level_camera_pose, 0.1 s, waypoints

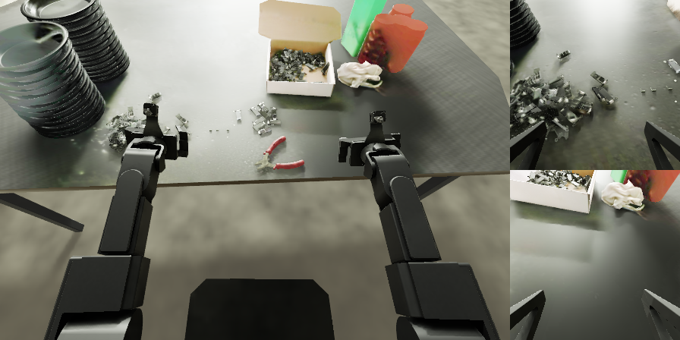R 298 507 389, 8 52 85, 99 -15 0, 99. L -249 495 401, -8 50 86, 99 14 1, 99. Base. Camera 622, 0 87 50, 100 0 0
R574627347508552585599485500099 L438624350492550586599514501099 B500500500

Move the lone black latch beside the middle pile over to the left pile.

B519495500
